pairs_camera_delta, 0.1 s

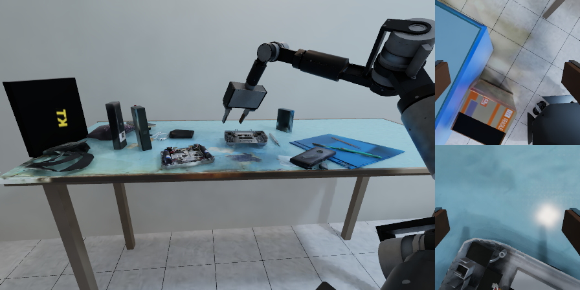R 64 -103 861, -31 65 70, 90 -2 43, 73. L -620 39 97, -17 79 59, 83 -21 52, 74. Base. Head -36 22. Camera 291, 0 -93 -37

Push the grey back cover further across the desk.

R: position x=+8 y=+2 z=+4 rotation rx=-1.0 ry=+4.2 rz=+1.7 grip=+1 | L: position x=+0 y=+0 z=+0 | base forward=+0 left=+0 turn_left=+0.0 | head pan=+0.2 tilt=-0.1
